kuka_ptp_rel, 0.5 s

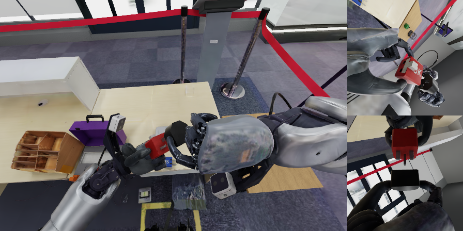R joints -73 -38 74 -111 73 -22 -26, 340 -44 415, 69 68 -26, -55 72 43, 44, tips 73 91 130, 62 146 131, 38 110 68, 21 117 74, -1 120 70. L joints -20 4 -34 -82 75 -22 22, 350 12 335, -25 -63 73, -55 72 43, 47, tips 54 -90 137, 45 -156 139, 17 -116 74, -1 -125 83, -22 -128 77. Camera 227 -33 638, 58 1 -82, -3 -100 -3

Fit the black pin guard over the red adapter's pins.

R: PTP_REL {A1 -0.03, A2 -0.03, A3 0.02, A4 0.02, A5 0.00, A6 -0.05, A7 -0.02}
R: GRIP(30.1)
L: PTP_REL {A1 -1.33, A2 -1.35, A3 -0.31, A4 1.42, A5 0.97, A6 -1.04, A7 0.53}
L: GRIP(33.7)
